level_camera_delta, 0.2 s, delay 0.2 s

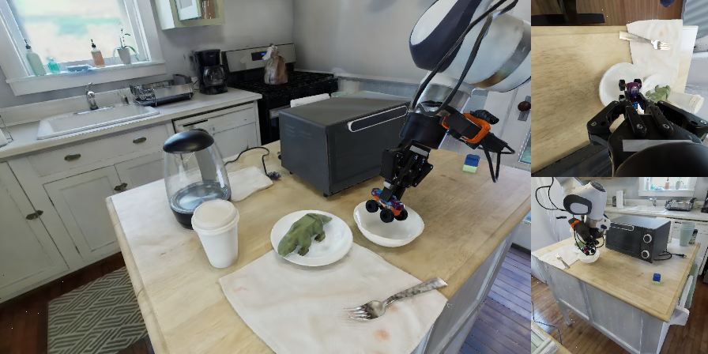R 234 318 470, -40 89 -21, -81 -45 -38, 26. Camera 413, -4 47 88, 100 8 0

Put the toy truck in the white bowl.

R492541491499494505475
